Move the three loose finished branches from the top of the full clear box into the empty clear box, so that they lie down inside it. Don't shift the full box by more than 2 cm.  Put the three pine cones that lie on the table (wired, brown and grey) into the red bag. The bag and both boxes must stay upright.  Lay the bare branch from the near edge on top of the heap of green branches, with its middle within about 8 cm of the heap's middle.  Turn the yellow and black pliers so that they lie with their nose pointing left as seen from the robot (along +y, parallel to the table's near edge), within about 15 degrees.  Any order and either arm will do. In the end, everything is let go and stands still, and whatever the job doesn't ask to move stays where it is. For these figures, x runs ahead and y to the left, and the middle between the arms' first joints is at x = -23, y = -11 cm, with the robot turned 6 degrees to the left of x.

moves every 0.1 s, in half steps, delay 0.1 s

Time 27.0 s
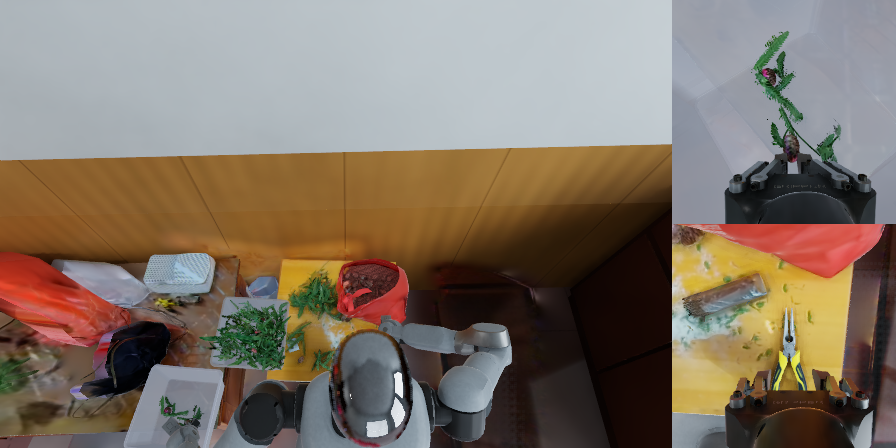C556 R538906356500600500600500502050e610782328 L342904290468591528565500576013e398763223

L498504500
hold
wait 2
R500526500 L498500500500500500517
R498552500 L500500500500500500517
R502562498 L500500500500500500513
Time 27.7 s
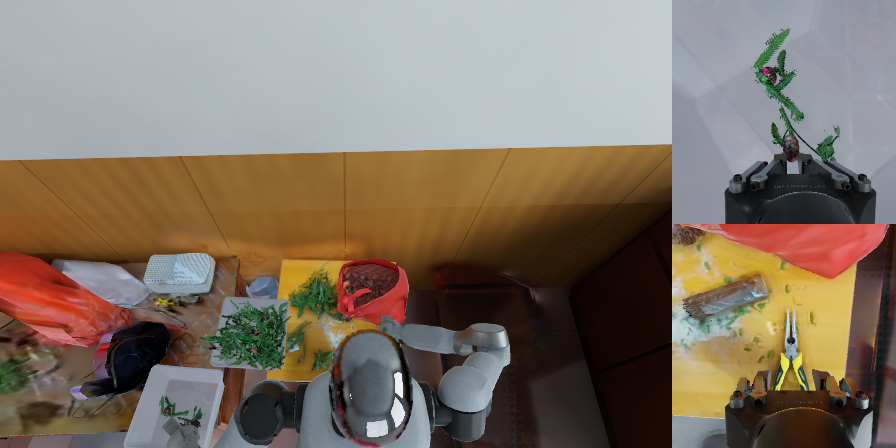C556 R538909356500600500600500502050e609783328 L341905290468591527565500576020e398763223

R504562499
R504542501 L510472492
R505526497 L520446486498502500500
R502518500 L527434481
R502512498 L520456492
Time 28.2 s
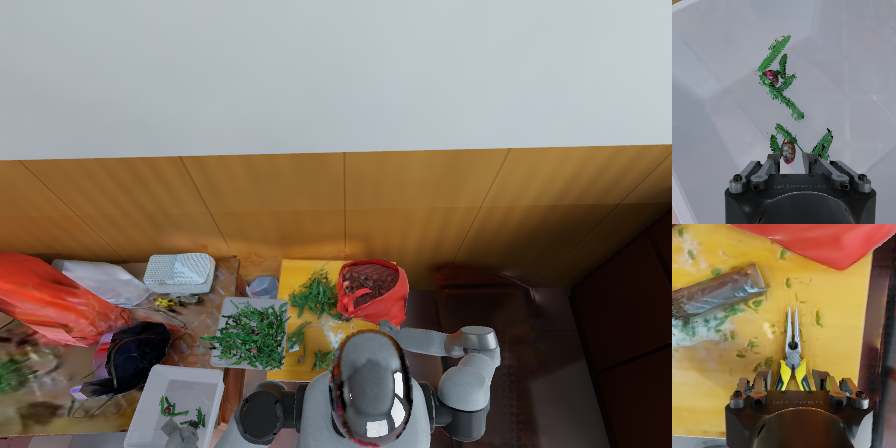C556 R538920356500600500600500502050e603788328 L344896287468591527565501576028e398756219

R502506498 L522454503500504498500
L526440510
L529432515498504498500
L524456513
R500500500500498500460 L519458523
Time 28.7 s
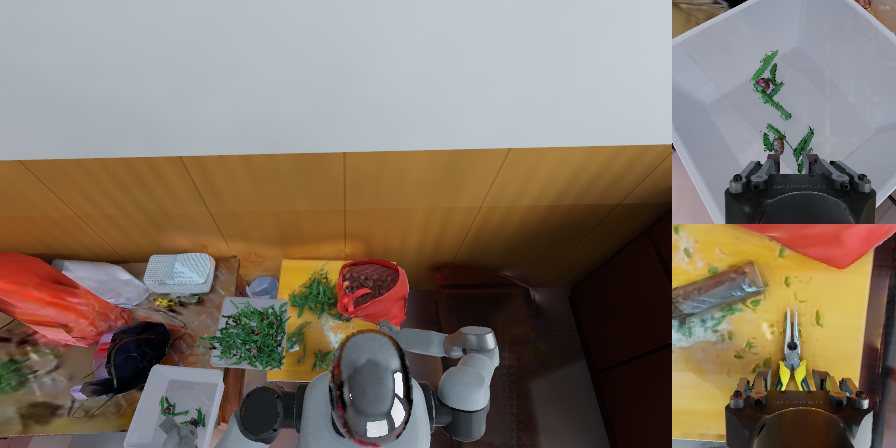C556 R538921356500600500600500502050e603788328 L349883290470591527567500574028e399746214

R500500500500498500460 L524450528498502500500
R500500500500500500462 L528440539
R500500502500500500468 L520460529
R502500502500500500468 L524464528498502498500
R502500502500500500468 L535456528497502497500
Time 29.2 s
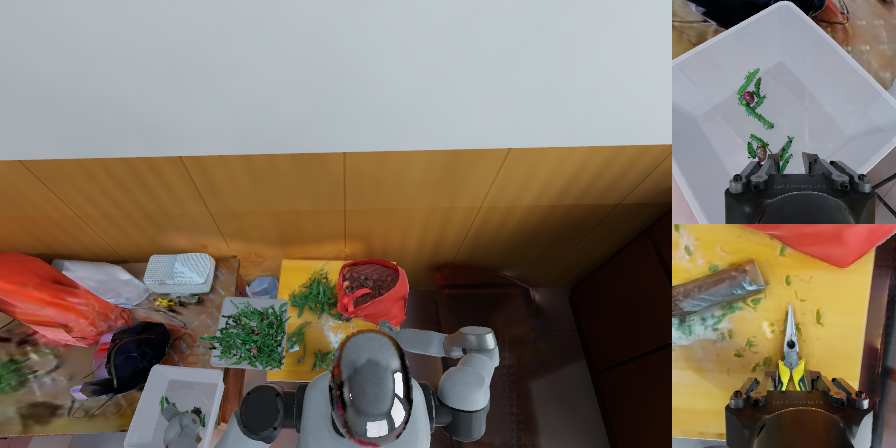C556 R538921356500600500600500503033e603788328 L354873296471592526568501574028e398741213

R500500500 L534454538
R494492499500488500490 L545464537500504498500e484472509
R489484495500476500490 L554468535498504498500e479472512
R486486497502482500490 L542480524
R484492498502478500490 L546488523500504498500
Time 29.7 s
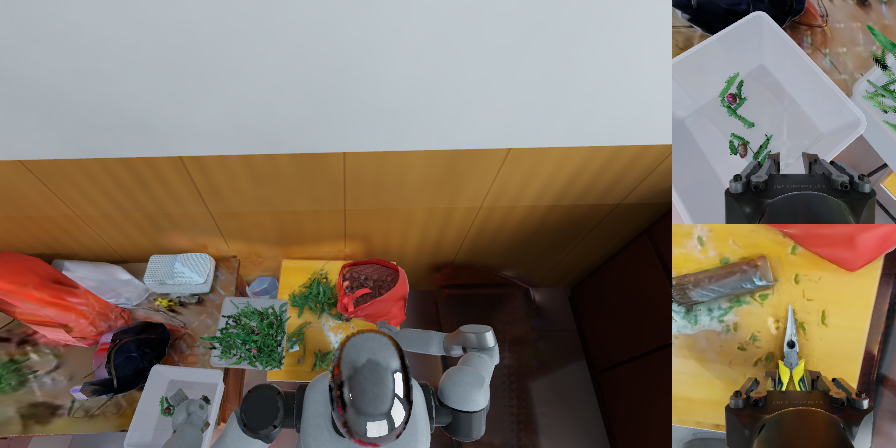C556 R537919355501600500599499513033e602787330 L364864305473593526570500572028e396737215

R485498495500466500490e487484532 L557492521
R482496496500462502490e483478539 L573494529498504498500
R486496499500462500490 L575498529e484510515
R492498498500462500490 L573500531501504496500e484514517
R492498498500462500490 L573500529499504496500
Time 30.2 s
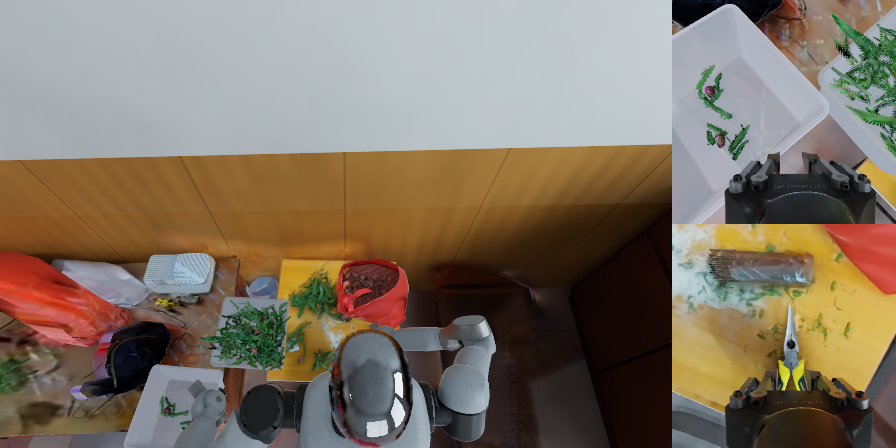C556 R533919354500600500591500542033e599783336 L377863309474593525571501570028e395740216

R502498502500462498490e478468544 L571500530
R500498502500462500490e472462551 L572500537498504498500
R502498509502462498490 L570502536497506497500
R505498505502462498490 L567500540497506497500
R502498500500462500490 L565500541
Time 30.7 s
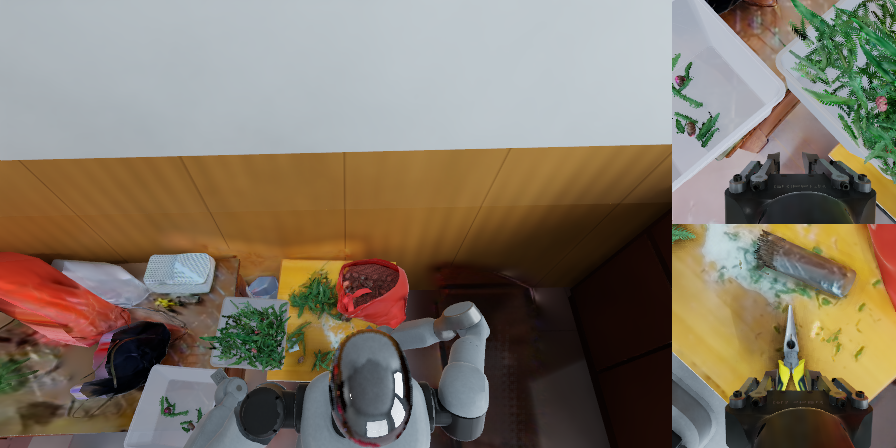C556 R533919354500600501568500573033e593776346 L396864318476595522573502568028e391751224

R502498500500462500490e461462545 L562502545496504499500
R500498502500462500490e453460547 L561502547494506499500
R503496507500460498490 L558500552494506499500
R503498505500462498490 L554502551494506499500e498572563
R503500503500464498490 L552504553494506499500
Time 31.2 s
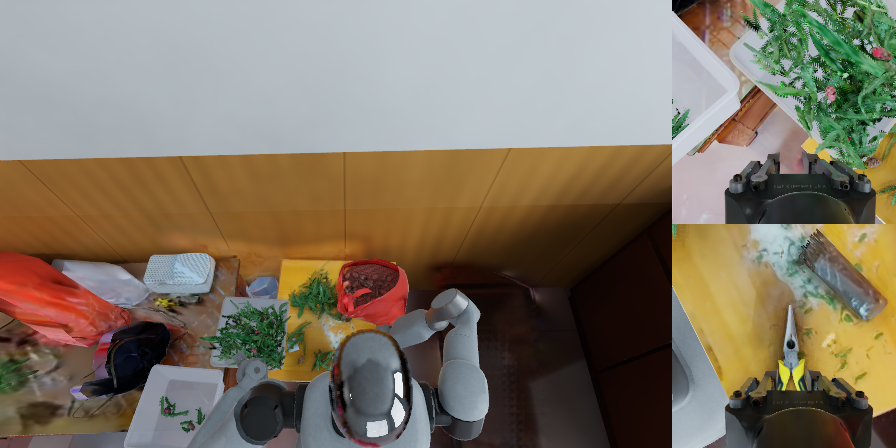C556 R532919353499600500542500591033e585770353 L409865328477596519576505565028e388765237

R502500502500464500490 L548506552492504498500
R501498504502462500490e462476522 L545506555492504500500
R501506504502474498490e468486515 L540504560494504501500e500554590
R502512502500486498490 L540504560494504499500e497540594
R500510500 L527504561494504501500
